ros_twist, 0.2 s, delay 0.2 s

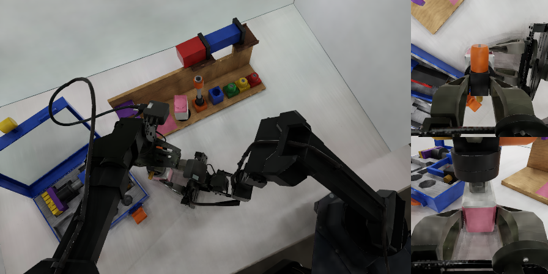R 357 33 28, 68 67 -28, 69 -72 -4, 38. L 368 44 121, -2 2 -100, -71 -70 0, 26. Camera 153 15 763, 31 -17 -94, -51 -86 -1

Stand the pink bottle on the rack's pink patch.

right_twist: {linear: {x: 0.000, y: 0.000, z: 0.000}, angular: {x: 0.00, y: 0.00, z: 0.00}}
right_gripper: {position: 0.000}
left_twist: {linear: {x: -0.002, y: -0.001, z: -0.007}, angular: {x: 0.00, y: 0.00, z: 0.00}}
left_gripper: {position: 0.000}
